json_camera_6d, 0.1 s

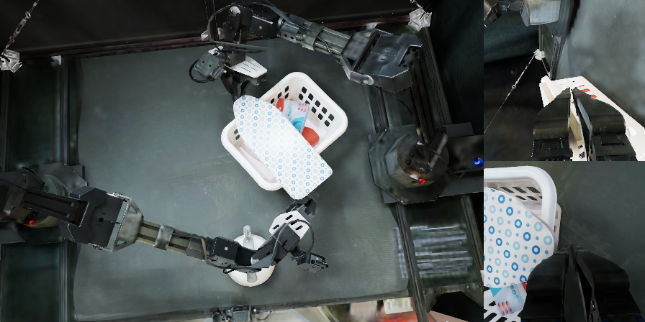R -13 -153 962, -8 74 67, -72 -51 48, 0. L 165 82 904, 67 -53 52, -31 43 85, 0. Camera 1018, -1 -24 -97
{"right": {"position": [-0.013, -0.153, 0.962], "rotation": [-0.691, 0.446, -0.569, -0.719, -0.506, 0.476], "gripper": 0.000}, "left": {"position": [0.165, 0.082, 0.904], "rotation": [0.675, 0.727, -0.124, -0.310, 0.432, 0.847], "gripper": 0.000}}

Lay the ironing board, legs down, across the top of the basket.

{"right": {"position": [-0.013, -0.130, 0.967], "rotation": [-0.676, 0.462, -0.574, -0.736, -0.461, 0.496], "gripper": 0.000}, "left": {"position": [0.162, 0.053, 0.921], "rotation": [0.713, 0.693, -0.108, -0.296, 0.437, 0.849], "gripper": 0.000}}
